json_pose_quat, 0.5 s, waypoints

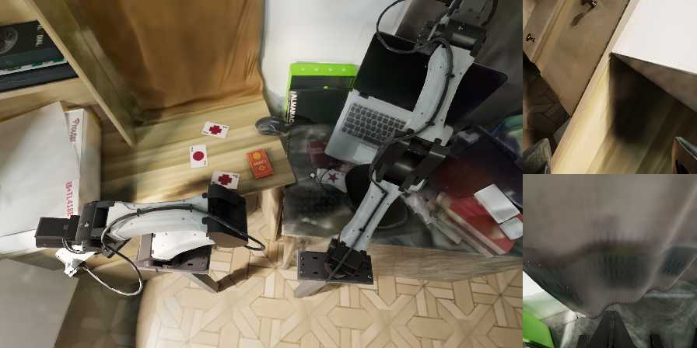R 523 -442 341, 74 -31 -60, -39 -92 0, 0. L 37 388 111, 29 42 -86, 52 68 51, 72. Camera -153 -23 848, 46 2 -89, 6 -100 1
{"right": {"position": [0.523, -0.442, 0.341], "rotation": [0.088, 0.876, -0.177, 0.440], "gripper": 0.000}, "left": {"position": [0.037, 0.388, 0.111], "rotation": [0.074, 0.305, 0.915, 0.255], "gripper": 0.072}}

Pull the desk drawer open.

{"right": {"position": [0.524, -0.446, 0.333], "rotation": [0.089, 0.880, -0.184, 0.429]}, "left": {"position": [0.015, 0.418, 0.059], "rotation": [0.138, 0.167, 0.941, 0.261], "gripper": 0.066}}
